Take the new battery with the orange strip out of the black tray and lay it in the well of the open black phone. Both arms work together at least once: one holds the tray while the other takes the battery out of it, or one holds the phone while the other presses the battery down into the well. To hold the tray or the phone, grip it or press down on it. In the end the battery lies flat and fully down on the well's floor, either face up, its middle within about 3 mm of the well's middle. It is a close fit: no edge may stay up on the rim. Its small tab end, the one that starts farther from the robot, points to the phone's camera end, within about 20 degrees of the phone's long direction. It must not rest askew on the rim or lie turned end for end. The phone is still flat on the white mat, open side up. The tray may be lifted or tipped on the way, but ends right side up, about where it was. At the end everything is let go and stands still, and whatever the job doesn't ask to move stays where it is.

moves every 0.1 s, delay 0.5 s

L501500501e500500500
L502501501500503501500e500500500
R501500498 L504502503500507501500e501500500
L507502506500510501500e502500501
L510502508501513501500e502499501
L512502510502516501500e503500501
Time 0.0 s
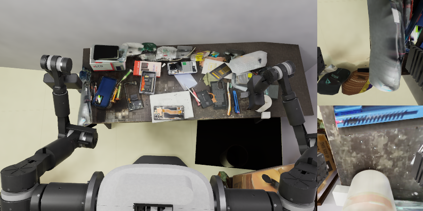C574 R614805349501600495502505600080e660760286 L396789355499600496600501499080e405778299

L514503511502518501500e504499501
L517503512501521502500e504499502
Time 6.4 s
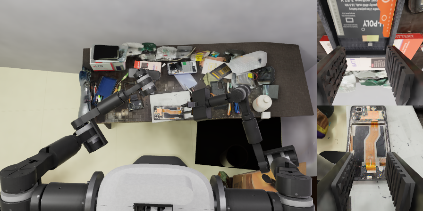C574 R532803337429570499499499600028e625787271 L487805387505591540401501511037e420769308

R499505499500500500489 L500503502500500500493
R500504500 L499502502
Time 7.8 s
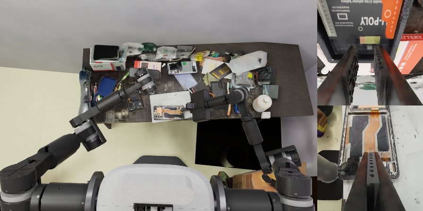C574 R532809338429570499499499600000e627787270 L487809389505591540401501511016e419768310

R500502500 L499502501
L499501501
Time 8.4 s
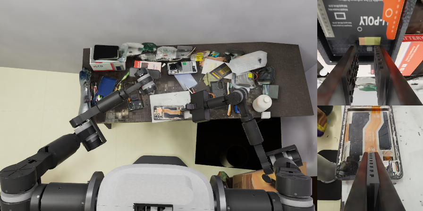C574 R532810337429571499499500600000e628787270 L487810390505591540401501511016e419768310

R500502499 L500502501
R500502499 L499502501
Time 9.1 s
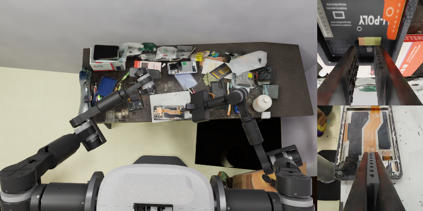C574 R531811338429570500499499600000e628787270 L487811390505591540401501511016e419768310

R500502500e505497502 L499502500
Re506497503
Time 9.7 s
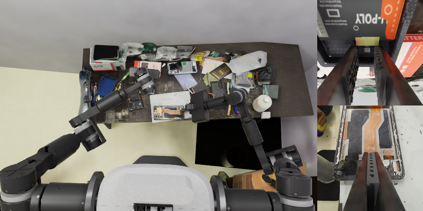C574 R531812337429570500499499600000e629787270 L487811391505591540401501511016e419768310

L500501500
L500502499
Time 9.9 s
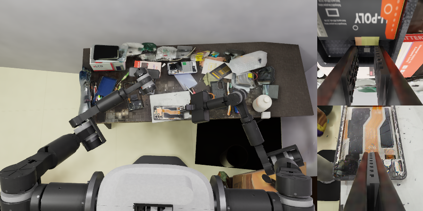C574 R531812337429570499498499600000e630787270 L487811391505591540401501511016e419768310

L500503499
L500502499
L499501499
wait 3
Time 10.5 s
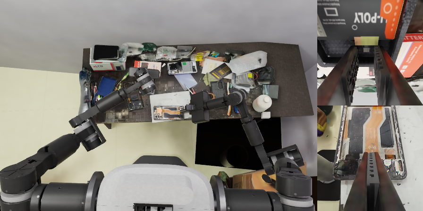C574 R531812337429570499498499600000e630787270 L487811391505591541401501511016e418768310

hold
L500501500500500500484
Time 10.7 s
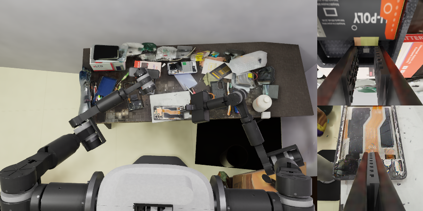C574 R531812337429570499498499600000e630787270 L487812391505591541401501511016e418768310

L500500500500500500484
hold
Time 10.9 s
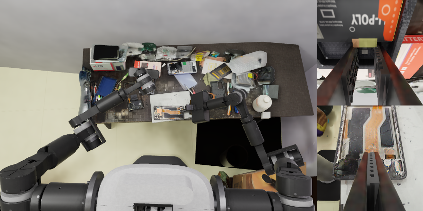C574 R531812337429570499498499600000e630787270 L486812391505591540401501511016e418768309

hold
hold
L501494500
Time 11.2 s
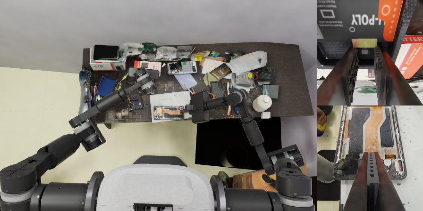C574 R531812337429570499498499600000e630787270 L486812391505591540401501511010e418768309

L502488500
L502492501
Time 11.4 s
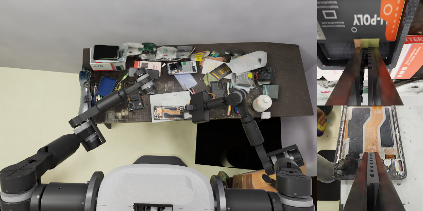C574 R531812337429570499498499600000e630787270 L486812391505591540401501511004e418768309

L501492500
L500488498
L502485498
L502485498
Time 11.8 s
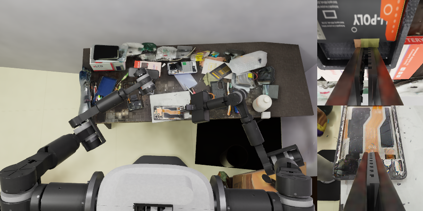C574 R531812337429570499498499600000e630787270 L486812391504592540401500510004e418768309

L501490499
L501491498
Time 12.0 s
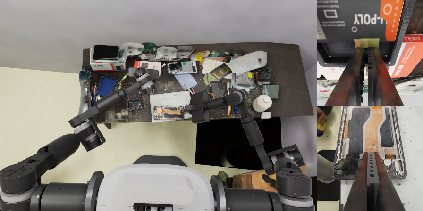C574 R531812337429570499498499600000e630787270 L486811391504592540401500510004e418768310

L500489496
L500486496
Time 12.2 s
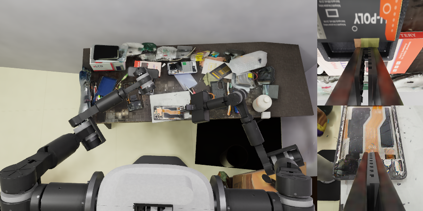C574 R531812337429570499498499600000e630787270 L486808390504592540401500510004e418768310

L500486496e497495505
L501486496e497494506
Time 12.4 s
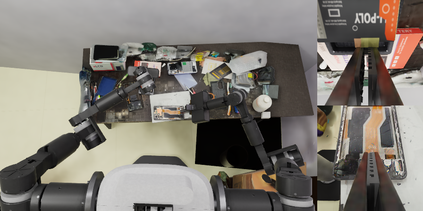C574 R531812337429570499498499600000e630787270 L486806390504592540401500510004e419767311

L499489498
L500490497
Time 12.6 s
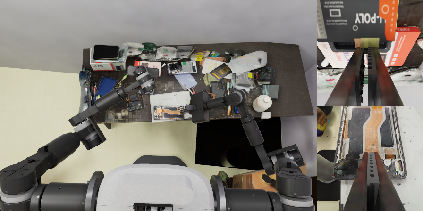C574 R531812337429570499498499600000e630787270 L486804389504592540401500510004e419767311

L500488495
L500487495
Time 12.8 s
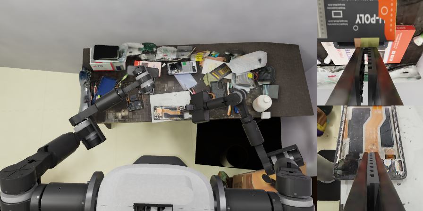C574 R531812337429570499498499600000e630787270 L486801388504592540401500511004e419766311

L500487495
L500487495
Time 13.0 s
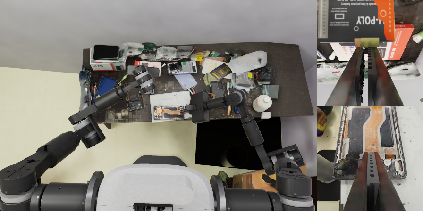C574 R531812337429570499498499600000e630787270 L487798387505592540401500511004e419765312

L501486495
L501486495
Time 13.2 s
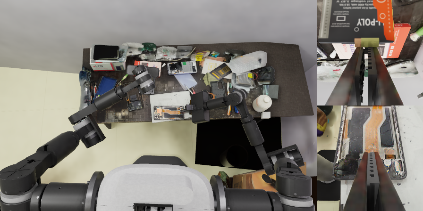C574 R531812337429570499498499600000e630787270 L486796386504592540401500511004e419765313

L500492497
L501498499
